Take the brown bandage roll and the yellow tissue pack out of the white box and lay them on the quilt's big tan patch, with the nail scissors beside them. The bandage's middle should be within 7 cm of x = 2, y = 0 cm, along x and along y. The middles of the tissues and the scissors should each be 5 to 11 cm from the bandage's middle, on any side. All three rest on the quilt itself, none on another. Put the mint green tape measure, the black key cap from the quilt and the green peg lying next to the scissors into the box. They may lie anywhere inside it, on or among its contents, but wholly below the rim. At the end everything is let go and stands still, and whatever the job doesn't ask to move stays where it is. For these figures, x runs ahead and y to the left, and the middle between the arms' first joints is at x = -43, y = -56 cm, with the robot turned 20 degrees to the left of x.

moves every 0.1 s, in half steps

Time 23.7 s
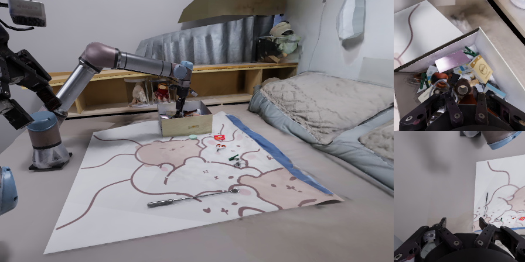C521 R442531328548588507486500599088 L467608596482598504520499598056

L493532503
L495526503
L496520502
L496516502
L496514500498500501460
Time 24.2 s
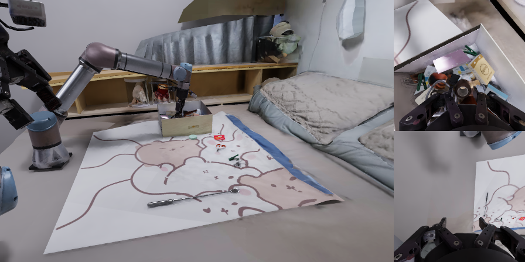C521 R442531328548588507486500599088 L467610596482598504520499598056

L496514500498500501460
L496512500498500501460
L496510502
L498510501498500501460
L498508501498498501460
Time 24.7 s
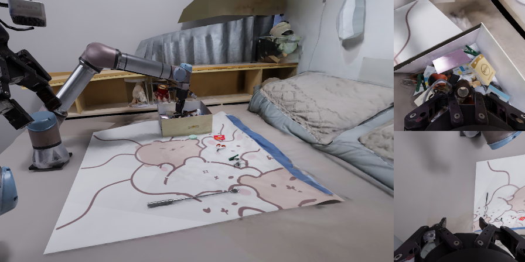C521 R442531328548588507486500599088 L467611596482598504520500598043

L500496500499498503460
L504482498
L505470496
L506458495
L508452494
